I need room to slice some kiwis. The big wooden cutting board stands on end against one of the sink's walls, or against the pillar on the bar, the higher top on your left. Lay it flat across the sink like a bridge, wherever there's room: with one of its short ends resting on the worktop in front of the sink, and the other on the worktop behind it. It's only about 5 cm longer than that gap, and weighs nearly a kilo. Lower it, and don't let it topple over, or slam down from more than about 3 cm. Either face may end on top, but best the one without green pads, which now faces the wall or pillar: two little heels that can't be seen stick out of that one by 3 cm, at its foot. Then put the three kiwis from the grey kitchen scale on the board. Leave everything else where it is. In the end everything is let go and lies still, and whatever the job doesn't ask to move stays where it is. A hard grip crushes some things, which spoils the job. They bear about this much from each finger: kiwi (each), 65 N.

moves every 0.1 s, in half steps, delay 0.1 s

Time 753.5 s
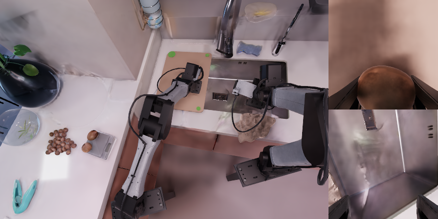C564 R567684338503586550540453579066 L504710373520586547591502458047

hold
hold
hold
L498502499500500500523
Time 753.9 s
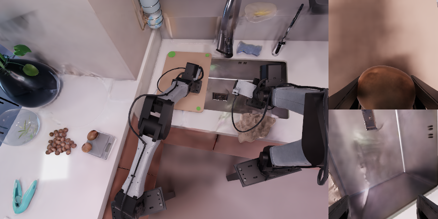C564 R567684338503586550540453579066 L504710373520586547591502458047

L498502499500500500523
L498502499500500500514
L497504496
L497504496
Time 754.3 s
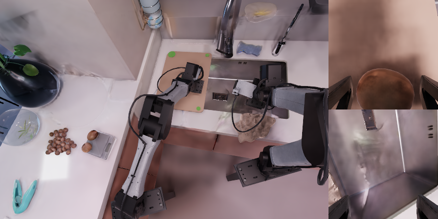C564 R567684338503586550540453579066 L505710373521585548591502458068

L496504495
L496504495
L496504495
L489458482
L480414470500498500500
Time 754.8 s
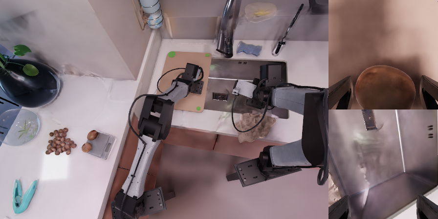C564 R567684338503586550540453579066 L504711372520586547591502458068

L463374459
L453344465505496498500
L442342472512494495500
L427360475512492495500
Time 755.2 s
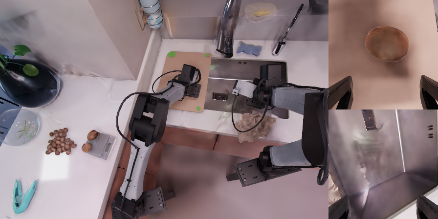C564 R567684338503586550540453579066 L499700362519588543591502458068

L417394472508490498500
L421418474506492497500
L437432478506494497500
L439434477508496498500
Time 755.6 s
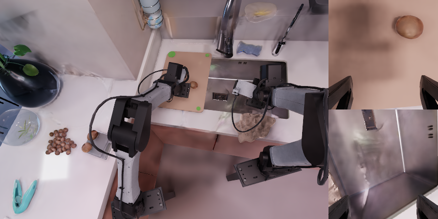C564 R567684338503586550540453579066 L486688356517588545593502462068

L438432479509496496500
L439432482511496497500
L434432483511494497500
L430434481511494497500
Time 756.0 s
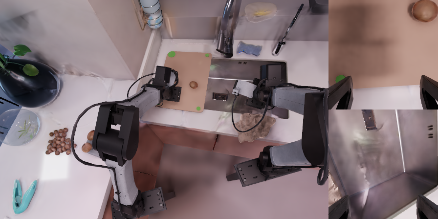C564 R567684338503586550540453579066 L475684350515588545594501465068

L436440480511496497500
L434440479510496499500
L432440478510496499500
L437442478508496498500
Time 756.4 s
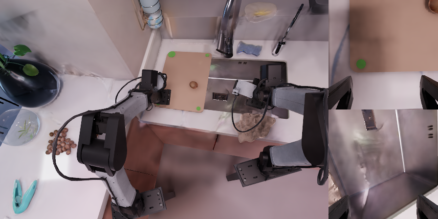C564 R567684338503586550540453579066 L464679345514588546595502469068

L431444475508496498500
L431446472508496498500
L435452468505496498500
L434452467
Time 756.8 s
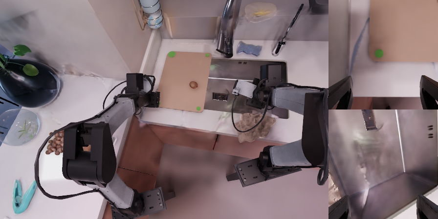C564 R567684338503586550540453579066 L452674341512587548596502472068

L433452465503498499500
L436456462503498499500
L436458459503496499500
L435458457
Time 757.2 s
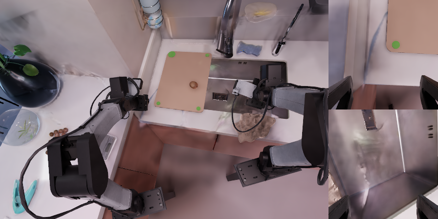C564 R567684338503586550540453579066 L441670336510586550597502476068

L438460459500498500500
L436460459500498500500
L435460457500498500500
L440464455
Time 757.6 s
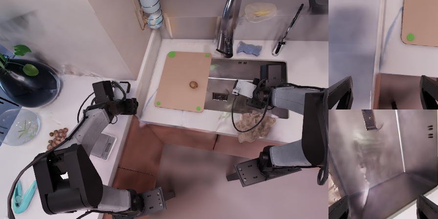C564 R567684338503586550540453579066 L429665331508586550598502480068

L440464452501498498500
L440462452501500498500
L446464454501500498500
L442464452501498498500
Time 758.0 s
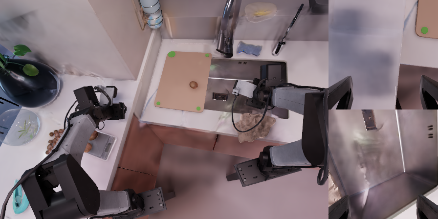C564 R567684338503586550540453579066 L417662325506586551599503484068

L443464450
L449464453501500498500
L448464450503498499500
L448462450503498499500
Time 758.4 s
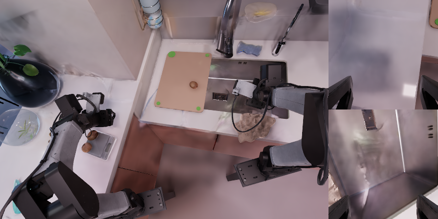C564 R567684338503586550540453579066 L406660317505587549599502488068

L450460454
L451466448504498500500
L456466448506498501500
L459468450506498501500
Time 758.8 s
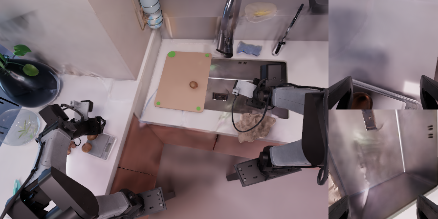C564 R567684338503586550540453579066 L395658308502587549600502493068

L478472462
L489482466503502499500
L495486468503500499500
L495488465
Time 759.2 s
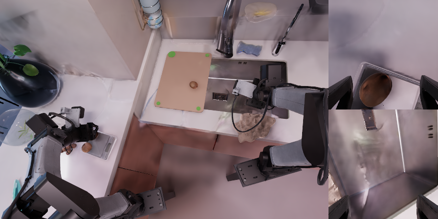C564 R567684338503586550540453579066 L390658303500587550600503495068

L496488466
L500488472504500497500
L503488479
L505488480504500497500
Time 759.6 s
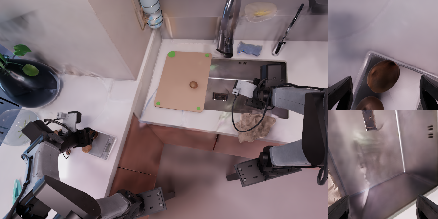C564 R567684338503586550540453579066 L388658299499587550600503496068

L505486480
L503486479504498497500
L504486481
L507486488
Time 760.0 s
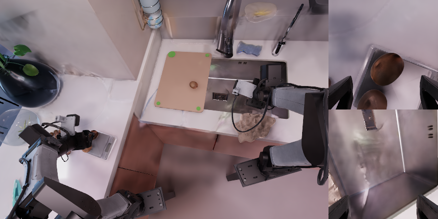C564 R567684338503586550540453579066 L387659296499587550600503497068

L511486492
L512484495
L512484495
L512484495
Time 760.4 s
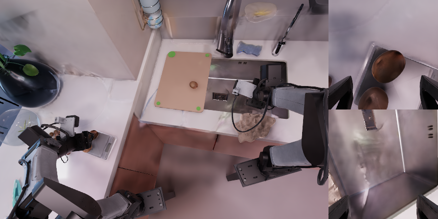C564 R567684338503586550540453579066 L386659296499587550600503498068

L509486496
L506494497
L504500497
hold
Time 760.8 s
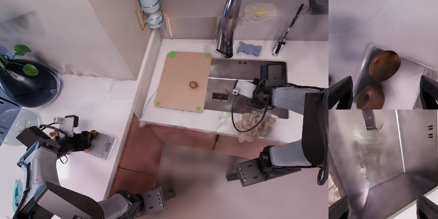C564 R567684338503586550540453579066 L388657295499586551600502497068

hold
hold
hold
L496526511
L494546519
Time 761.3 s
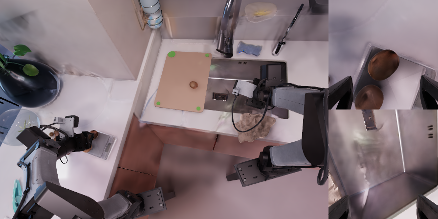C564 R567684338503586550540453579066 L388657295500586551600502497068

L492558526
L489546524
L488536525
L487530523
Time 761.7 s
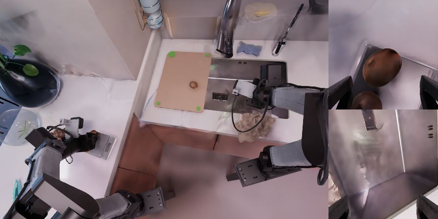C564 R567684338503586550540453579066 L388664296501586550600500497068

L490534522
L493536517
L493530517
L491528516
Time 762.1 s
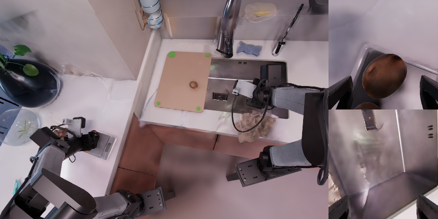C564 R567684338503586550540453579066 L388668298501586551600501497068

L491526516
L492528514
L493526512
L494522510
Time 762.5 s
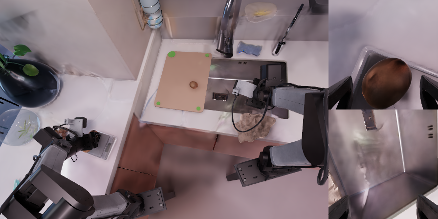C564 R567684338503586550540453579066 L387670299500585552600501497068

L495516509
L496514507
L496514507
L495514504
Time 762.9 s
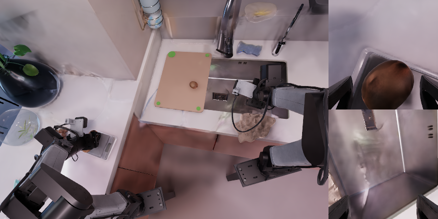C564 R567684338503586550540453579066 L387671300500585552600502497068

L495514504
L496512503
L496506503
hold
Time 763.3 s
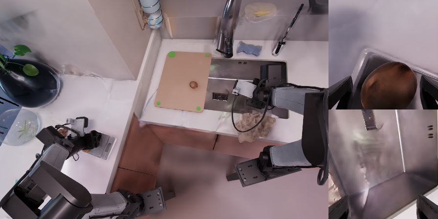C564 R567684338503586550540453579066 L387672300500586551600502497068

hold
hold
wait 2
L500500500500500500495
L500500500500500500495
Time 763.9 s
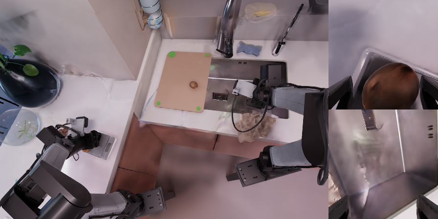C564 R567684338503586550540453579066 L386673300499586551600502498067

L500500500500500500490
L500500500500500500490
L500500500500500500490
L500500500500500500490
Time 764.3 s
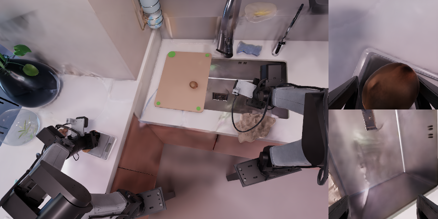C564 R567684338503586550540453579066 L386673300499586551600502498055

L500500500500500500490
L500500500500500500490
L500500500500500500490
L500498500500500500490
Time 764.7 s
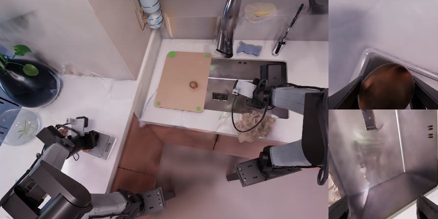C564 R567684338503586550540453579066 L386673300499586551600502498047

L500500500500500500495
L500500500500500500495
L502454501500500500495
L502408501500500500505
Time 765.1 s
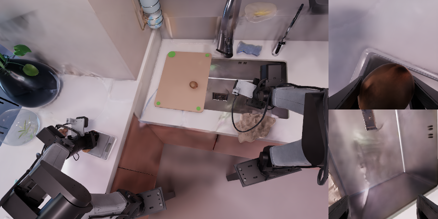C564 R567684338503586550540453579066 L386673300499586551600502498046

L519382520502502501500
L534372542505504503500
L561416550
L575462547497504496500
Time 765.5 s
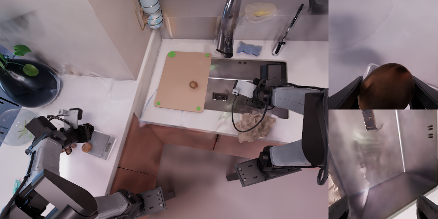C564 R567684338503586550540453579066 L389658306499585553600504495046

L565488535496500495500
L559492538498498499500
L553494544502498501500
L551496545
